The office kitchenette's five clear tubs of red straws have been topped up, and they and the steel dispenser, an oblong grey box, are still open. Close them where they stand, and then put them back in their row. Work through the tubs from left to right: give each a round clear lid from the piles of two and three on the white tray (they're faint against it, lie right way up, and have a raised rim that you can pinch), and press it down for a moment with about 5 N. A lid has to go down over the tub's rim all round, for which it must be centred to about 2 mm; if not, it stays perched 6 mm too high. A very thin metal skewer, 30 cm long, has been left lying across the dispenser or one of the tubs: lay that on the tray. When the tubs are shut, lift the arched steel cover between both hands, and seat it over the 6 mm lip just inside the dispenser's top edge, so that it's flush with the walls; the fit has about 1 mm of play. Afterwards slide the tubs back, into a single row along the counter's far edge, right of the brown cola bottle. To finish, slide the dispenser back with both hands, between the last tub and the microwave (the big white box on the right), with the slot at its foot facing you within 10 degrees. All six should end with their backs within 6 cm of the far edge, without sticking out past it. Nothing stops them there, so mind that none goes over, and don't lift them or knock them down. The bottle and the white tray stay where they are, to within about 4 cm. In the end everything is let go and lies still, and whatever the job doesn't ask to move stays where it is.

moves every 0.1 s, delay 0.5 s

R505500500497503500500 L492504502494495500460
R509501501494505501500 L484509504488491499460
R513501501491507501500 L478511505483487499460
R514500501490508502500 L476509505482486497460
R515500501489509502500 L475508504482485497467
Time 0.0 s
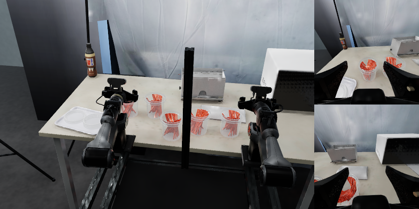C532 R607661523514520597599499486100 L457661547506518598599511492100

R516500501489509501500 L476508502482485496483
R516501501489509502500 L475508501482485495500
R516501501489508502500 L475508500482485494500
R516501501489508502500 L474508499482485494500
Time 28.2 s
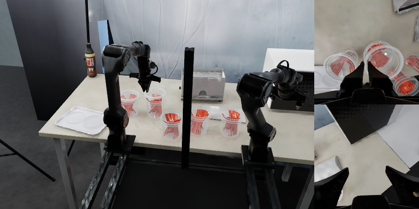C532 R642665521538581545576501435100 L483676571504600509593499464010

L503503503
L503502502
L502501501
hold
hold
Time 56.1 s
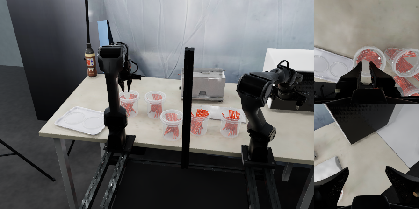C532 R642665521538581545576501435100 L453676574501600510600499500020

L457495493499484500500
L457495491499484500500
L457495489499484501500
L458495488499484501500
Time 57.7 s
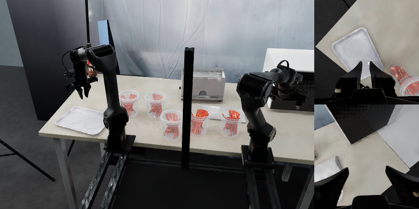C532 R642665521538581545576501435100 L401681561496600507576499566020

L483517487500493501500
L486514490500494501500
L488512491500495501500
L488512491500495501500
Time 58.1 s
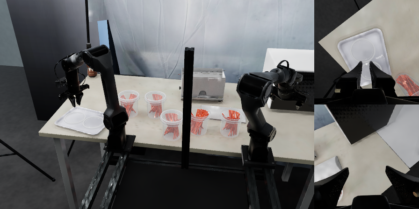C532 R642665521538581545576501435100 L392691554495600506566499575020

L489510491500496501500
L491508493500497501500
L492506494499497501500
L493506494
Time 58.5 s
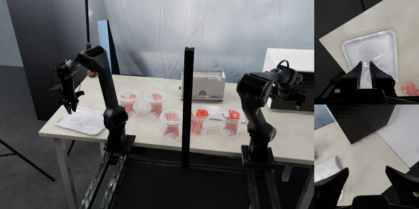C532 R642665521538581545576501435100 L387697551495600506560499580020

L494505494499497501500
L494505495
L494504495
L495502496
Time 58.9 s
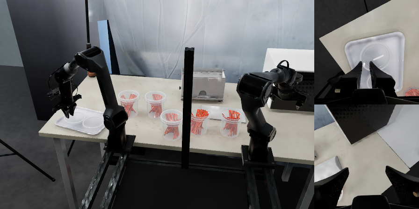C532 R642665521538581545576501435100 L385701548494600505557499582020

L497500497
L498499498
L499499499
L499498499
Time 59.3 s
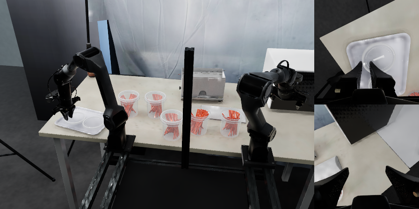C532 R642665521538581545576501435100 L383703547494600505556500583020

L498498499
L499499499
hold
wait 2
L499502499501498500500
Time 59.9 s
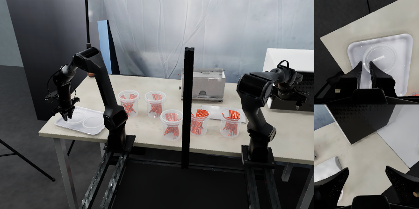C532 R642665521538581545576501435100 L383703547493600504555500583020

L499504498
L500505498
L500507498
L500509498
L501508499
L501508500
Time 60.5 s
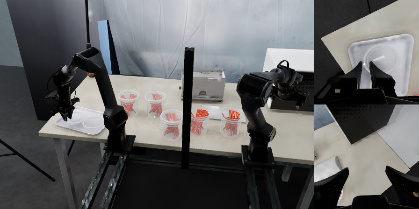C532 R642665521538581545576501435100 L382703546493600504555500584020

L501508500
L501508500
L501507500
L500507500
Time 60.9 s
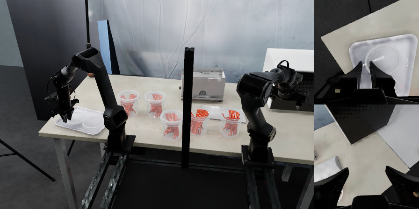C532 R642665521537581545576501435100 L382705545493600505554500584020

L500507500
L501507500
L501508500
L500500500
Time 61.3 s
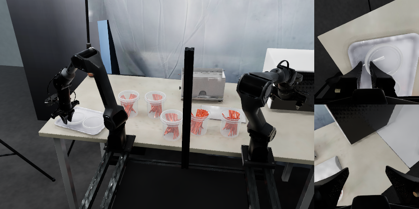C532 R642665521537581545576501435100 L382707545493600505554500584020

hold
L500500500
L501499500
L501498500
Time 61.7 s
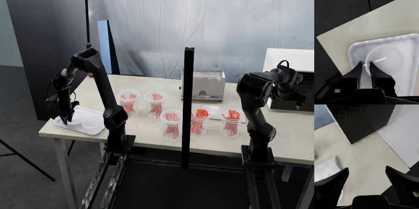C532 R642665521537581545576501435100 L382708545493600505554500584020

L501497500
L501498499
L501497500500500500480
L500497500500500500480
L501497500500500500492
L501497500500500500493
L505478503500502500493
L509459506500503500493
L517445513500507500493
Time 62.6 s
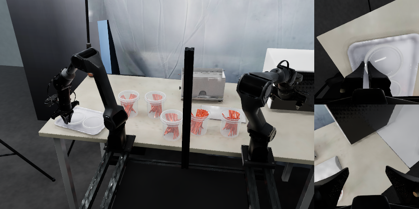C532 R642665521537581545576501435100 L382707545492600505554500584009

L522440518500509500493
L528442522500512500493
L531444523500513499493
L534455523500514499493
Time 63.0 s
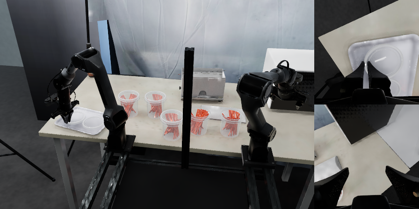C532 R642665521537581545576501435100 L383703546492600505555500584008

L536464522500514499493
L535472520501513499493
L537479520501514499493
L539483521501516499493
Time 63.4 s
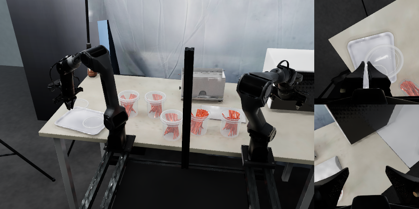C532 R642665521537581545576501435100 L389685552492600505563501577008

L539486521501516499493
L541490520501516499493
L542492520501517499493
L541494518501516499493
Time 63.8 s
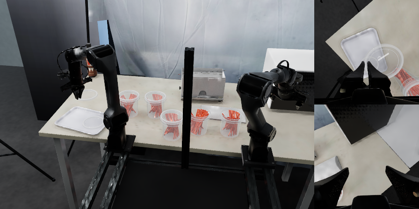C532 R642665521537581545576501435100 L400676558493600505574501567008

L543496516501517499493
L545497514500517499493
L544498512500516499493
L545498510500516499493
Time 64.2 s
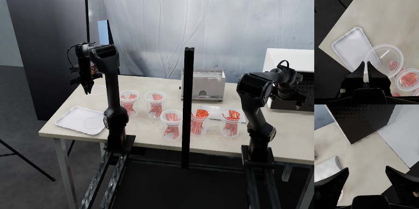C532 R642665521537581545576501435100 L412674565494600507585501553008

L546498509500517498493
L545497508500516498493
L546497506500517498493
L547497505500517499493
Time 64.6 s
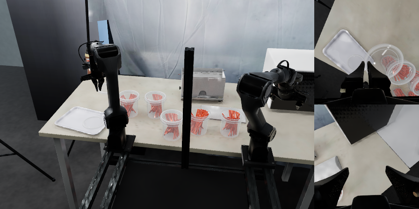C532 R642665521537581545576501435100 L425673571495600508593502537008

L546497504500517499493
L546497502500517499493
L547497501500517499493
L545497500500516499493
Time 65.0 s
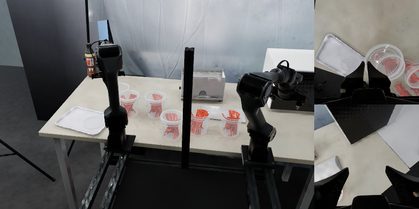C532 R642665521537581545576501435100 L439673574497600509598501521008

L546497499500516499493
L547497498500517498493
L545497498500516498493
L545498496499516499493
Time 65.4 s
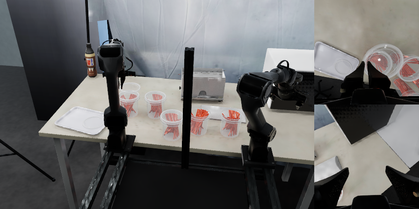C532 R642665521537581545576501435100 L453673576498600509600501502008

L546498494499516499493
L545498493499516499493
L545498491499516499493
L546498489499516499493
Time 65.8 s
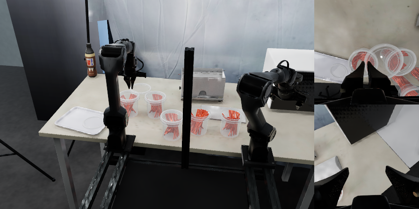C532 R642665521537581545576501435100 L467673575501599510599501484008

L544499489499516499493
L544498487499516499493
L544498485499516499493
L542498484499515499493
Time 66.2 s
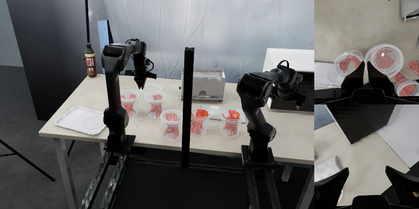C532 R642665521537581545576501435100 L481673574502599510595501468008

L542499482499515499493
L542499480499515499493
L541498479499515499493
L541498478499515499493
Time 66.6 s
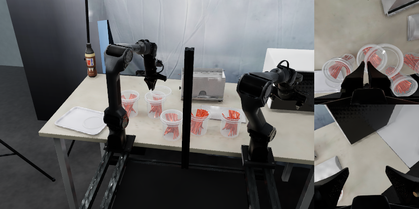C532 R642665521537581545576501435100 L494673570504599510588501452008

L541498476499515499493
L539498476499515499493
L538498474499515499493
L538498473499515499493
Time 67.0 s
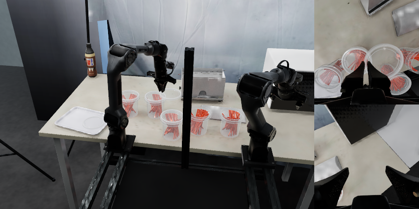C532 R642665521537581545576501435100 L507673565506599509579501439008

L536499473499514499493
L537499472499514499493
L537499471499514499493
L536499472499513499493
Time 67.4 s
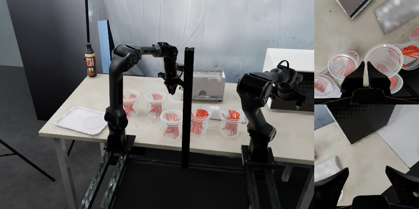C532 R642665521537581545576501435100 L520673558508599509568501427008

L532501474498511500493
L526502478497509501493
L520503481497507501493
L516502484497505501493
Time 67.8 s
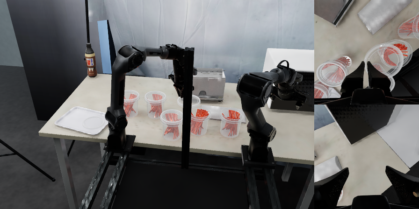C532 R642665521537581545576501435100 L531673550510599508557501418008

L514501486497504501493
L511500489497503501493
L506501494498503501493
L502502498
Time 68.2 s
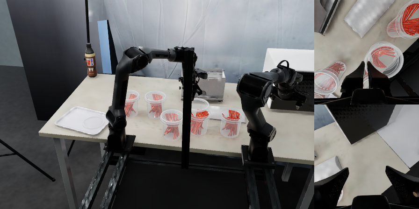C532 R642665521537581545576501435100 L540674544510599506548500412008

L501503500
L500503500
L500503500
L500503500
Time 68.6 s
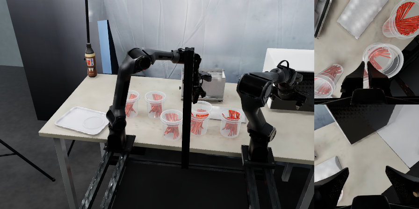C532 R642665521537581545576501435100 L543675541510599504546499411008

L499503499
L499503499
L500503498
L500502498
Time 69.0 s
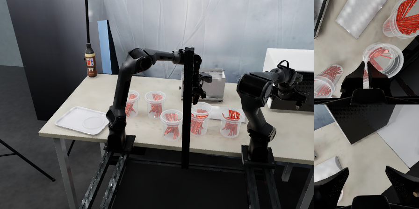C532 R642665521537581545576501435100 L543677542509600504545499411008

L500502498
L501502497
L501501498
hold
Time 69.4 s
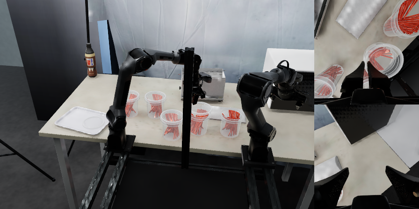C532 R642665521537581545576501435100 L542677542509600504545500411008

hold
hold
hold
L499501501
L499502502
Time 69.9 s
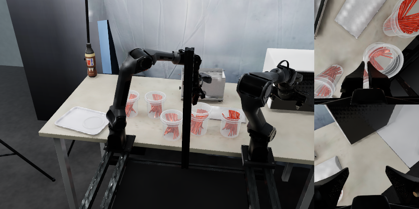C532 R642665521537581545576501435100 L543678542509600503544499410008

L498504503
L499505504
L500506503
L501506502
L501505501
L501504501
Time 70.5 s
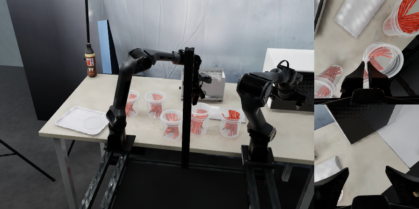C532 R642665521537581545576501435100 L542678542508600502544498410008

L501503501
L501502501
hold
hold
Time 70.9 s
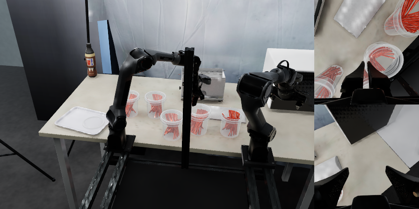C532 R642665521537581545576501435100 L542680542508600502544498410008

L500500501500499500514
L500499500500499500513
L500494500500500500510
L500489500
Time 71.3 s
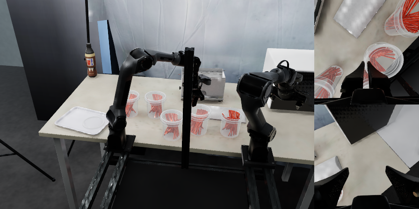C532 R642665521537581545576501435100 L542680542508600502544498410008

L501486498
L502484496
L507487484
L511489475
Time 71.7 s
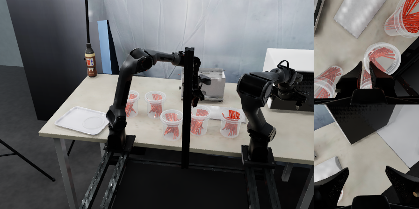C532 R642665521537581545576501435100 L542680542509600502544498410020

L511490477
L510493480
L509495483
L508497484
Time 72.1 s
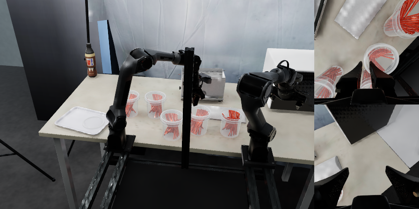C532 R642665521537581545576501435100 L543678542509600502544498410020

L506497488
L503501494
L501504498
L500506500
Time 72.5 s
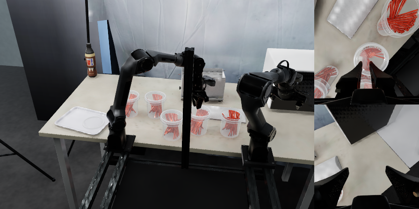C532 R642665521537581545576501435100 L546678534509600502544498410020

L501507501
L501507501
L501508501
L501508501
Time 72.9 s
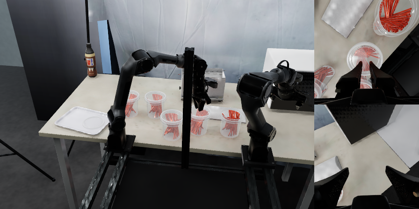C532 R642665521537581545576501435100 L548679531509600501543497410020

L501505501
L501503501
L500503500
L500503500
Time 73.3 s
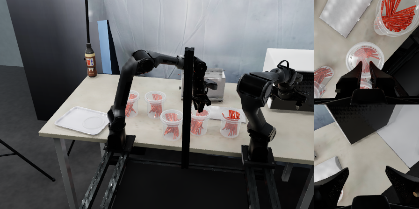C532 R642665521537581545576501435100 L548681531509600501544497410020

L500503500
L499502500
L499502500
L499502500
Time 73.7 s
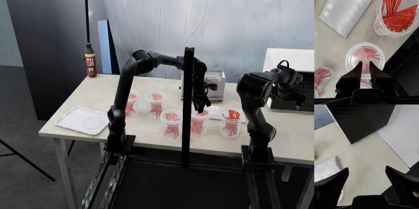C532 R642665521537581545576501435100 L548682531509600502544497410020

L499502500
L499502500
L499502500
L499502500
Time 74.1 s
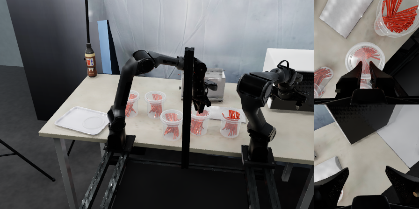C532 R642665521537581545576501435100 L548682531509600502544498410020

L496490504501503500500
L494478508502506499500
L484478518502503500500
L475478527502498500500
L472481530502495499500
L468486530501492500500
L466490530500491500500
L466491530500489500500
L466491530500489500500
L466491529501488500500
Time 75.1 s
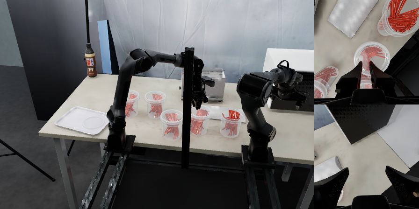C532 R642665521537581545576501435100 L543678538510599504545499411020

L467491529501488499500
L466491528501487499500
L465491528501487499500
L466491527502487499500
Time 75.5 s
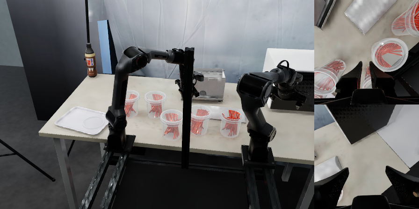C532 R642665521537581545576501435100 L532678548508600504556499417020

L464491525502487499500
L463491524502487498500
L462492522502486498500
L461492521503486498500
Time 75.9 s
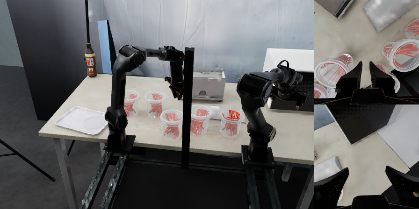C532 R642665521537581545576501435100 L521678557506600505568499426020

L460492519503486499500
L461491518503486499500
L459491515503486499500
L458492514503485499500
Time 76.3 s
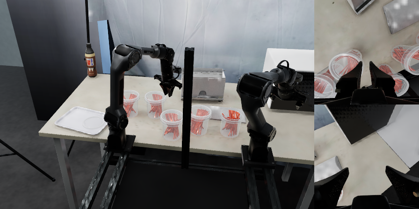C532 R642665521537581545576501435100 L509677565506600506578499438020

L458492512503485499500
L457492510503485499500
L456492508503485499500
L457492507503485499500
